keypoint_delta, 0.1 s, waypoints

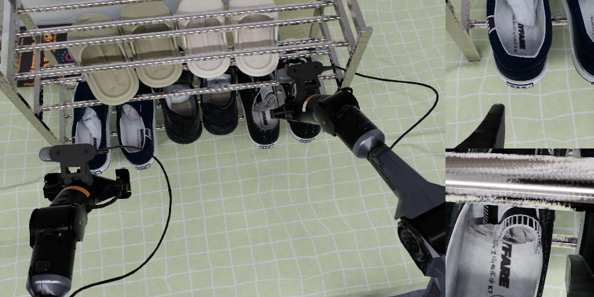R 156 880 498, -20 85 49, 97 9 23, 19. L -245 815 310, -3 77 63, 100 -1 6, 99. Camera 1017, 0 91 41, 100 0 0

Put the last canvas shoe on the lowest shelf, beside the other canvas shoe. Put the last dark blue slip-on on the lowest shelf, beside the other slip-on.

R498480484498504492506504495 L500499500505501499496502499
